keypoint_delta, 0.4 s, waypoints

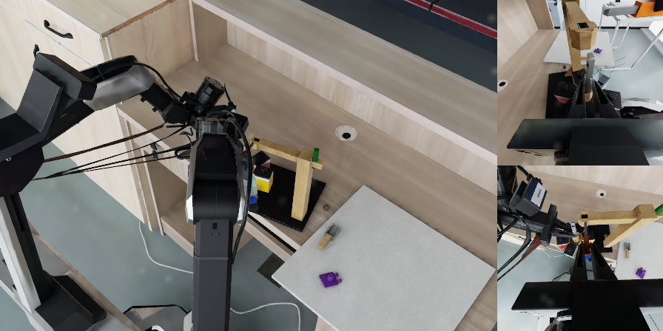R -14 826 750, 37 57 73, 89 0 -45, 9. L -10 913 828, 76 30 -58, -60 -1 -80, 12. Camera 1073, 0 75 66, 100 0 0

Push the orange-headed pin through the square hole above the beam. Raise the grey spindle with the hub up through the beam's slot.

R500500500508500495492500504 L509511498507495507493494488
